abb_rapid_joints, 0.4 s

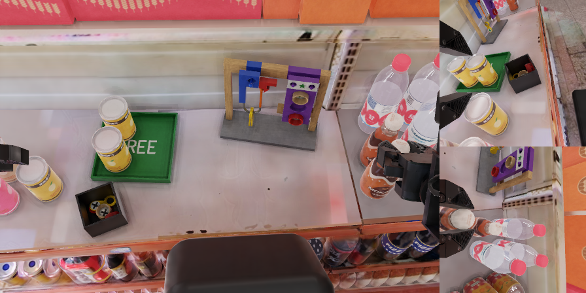R joints 50 -82 -84 -153 -159 31 -80, 350 -264 212, 70 -3 -72, -5 -100 0, 30. L joints -21 108 -9 -90 -59 -80 27, 351 390 175, 28 -64 -72, 11 76 -63, 56. Camera 1 -2 852, 49 4 -87, 2 -100 -4
T_ROB_R: MoveAbsJ [50.2,-81.7,-83.8,-152.9,-159.4,31.4,-80.0], vmax, fine, tool0;
T_ROB_R: g_MoveTo 30.5;
T_ROB_L: MoveAbsJ [-21.0,107.9,-9.2,-89.9,-59.3,-80.4,27.1], vmax, fine, tool0;
T_ROB_L: g_MoveTo 56.3;

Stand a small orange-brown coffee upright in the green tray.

T_ROB_R: MoveAbsJ [51.0,-101.0,-82.5,-152.1,-158.0,22.5,-73.8], vmax, fine, tool0;
T_ROB_R: g_MoveTo 9.9;
T_ROB_L: MoveAbsJ [-19.6,113.0,-12.6,-92.0,-59.6,-74.9,32.8], vmax, fine, tool0;
T_ROB_L: g_MoveTo 54.9;
